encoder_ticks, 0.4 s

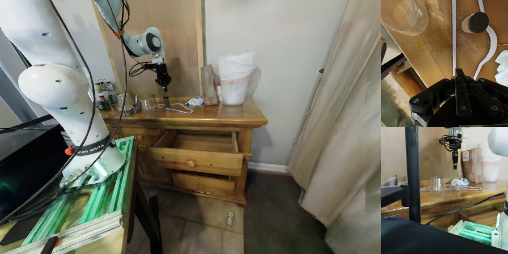R joints 13 2 37 -127 -4 129 113, 352 404 157, 3 0 -100, 87 49 3, 0. Camera 246 -495 299, 24 86 -46, 94 -32 -10
2192,2067,2467,606,2004,3519,3335,0

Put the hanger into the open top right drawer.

2198,2140,2466,615,1957,3557,3357,34
